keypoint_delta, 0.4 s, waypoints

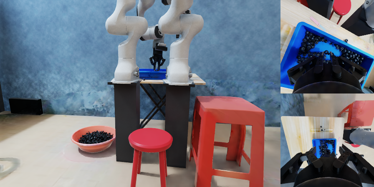R 284 -132 1440, -1 100 -3, -16 -3 -99, 85. L 129 107 1440, -7 98 -19, -96 -12 -26, 20. Camera 712, 0 21 98, 100 0 0

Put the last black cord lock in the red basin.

L435447575530504505490498498
